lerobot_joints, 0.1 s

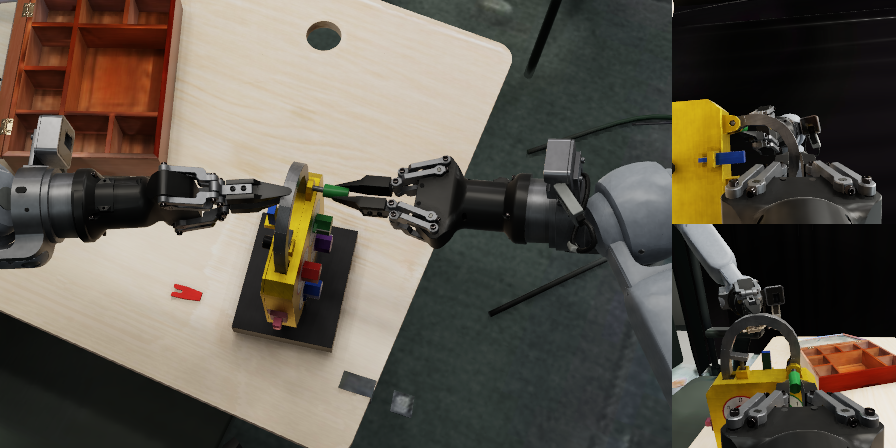R joints -11 70 -32 69 40 -6 -65, 459 178 191, -20 95 -23, 98 19 -5, 13. L joints 122 11 -41 -98 -136 24 62, 407 220 257, 44 -90 2, -6 0 100, 13. Camera 108 33 1015, 35 15 -92, 40 -92 0
{"right_j1.pos": -11.4, "right_j2.pos": 70.3, "right_j3.pos": -31.5, "right_j4.pos": 69.0, "right_j5.pos": 39.8, "right_j6.pos": -5.9, "right_j7.pos": -64.8, "right_grip.pos": 15, "left_j1.pos": 121.9, "left_j2.pos": 10.5, "left_j3.pos": -41.1, "left_j4.pos": -98.2, "left_j5.pos": -136.0, "left_j6.pos": 24.3, "left_j7.pos": 61.8, "left_grip.pos": 15}

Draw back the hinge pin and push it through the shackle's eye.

{"right_j1.pos": -11.0, "right_j2.pos": 70.7, "right_j3.pos": -32.4, "right_j4.pos": 69.1, "right_j5.pos": 40.4, "right_j6.pos": -5.7, "right_j7.pos": -63.8, "right_grip.pos": 0, "left_j1.pos": 121.9, "left_j2.pos": 10.5, "left_j3.pos": -41.1, "left_j4.pos": -98.2, "left_j5.pos": -136.0, "left_j6.pos": 24.3, "left_j7.pos": 61.8, "left_grip.pos": 0}
